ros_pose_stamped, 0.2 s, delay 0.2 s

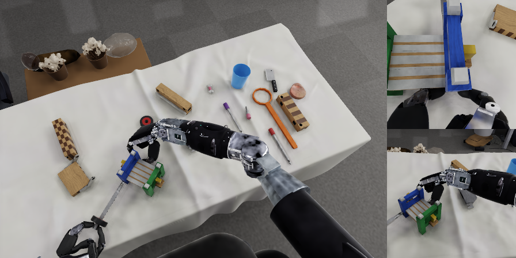R 436 44 21, -26 52 -81, 79 60 13, 17, tips 27 21 142, 16 61 140, 2 26 75, -14 30 76, -32 34 79. L 287 205 38, 67 -67 -32, -74 -64 -23, 13, tips -15 29 139, -5 67 134, 6 33 70, 22 35 69, 39 39 69. Camera 125 -7 764, 41 -18 -89, -39 -92 1
right_pose: {position: {x: 0.4360, y: 0.0439, z: 0.0207}, orientation: {x: -0.405, y: -0.861, z: -0.190, w: 0.241}}
right_gripper: {position: 0.0171}
right_thumb: {thumb_x: 0.0275, thumb_y: 0.0214, thumb_z: 0.1425}
right_index: {index_x: 0.0160, index_y: 0.0613, index_z: 0.1400}
right_middle: {middle_x: 0.0018, middle_y: 0.0264, middle_z: 0.0746}
right_ring: {ring_x: -0.0144, ring_y: 0.0297, ring_z: 0.0761}
right_little: {little_x: -0.0317, little_y: 0.0335, little_z: 0.0787}
left_pose: {position: {x: 0.2872, y: 0.2052, z: 0.0378}, orientation: {x: 0.709, y: -0.398, z: 0.562, w: 0.154}}
left_gripper: {position: 0.0133}
left_thumb: {thumb_x: -0.0153, thumb_y: 0.0295, thumb_z: 0.1386}
left_index: {index_x: -0.0050, index_y: 0.0670, index_z: 0.1345}
left_middle: {middle_x: 0.0057, middle_y: 0.0330, middle_z: 0.0695}
left_ring: {ring_x: 0.0221, ring_y: 0.0346, ring_z: 0.0686}
left_little: {little_x: 0.0387, little_y: 0.0388, little_z: 0.0695}

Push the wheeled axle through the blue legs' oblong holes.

right_pose: {position: {x: 0.4330, y: 0.0400, z: 0.0337}, orientation: {x: -0.380, y: -0.863, z: -0.255, w: 0.213}}
right_gripper: {position: 0.0000}
right_thumb: {thumb_x: 0.0275, thumb_y: 0.0213, thumb_z: 0.1425}
left_pose: {position: {x: 0.2872, y: 0.2052, z: 0.0379}, orientation: {x: 0.708, y: -0.399, z: 0.562, w: 0.154}}
left_gripper: {position: 0.0000}
left_thumb: {thumb_x: -0.0152, thumb_y: 0.0291, thumb_z: 0.1387}
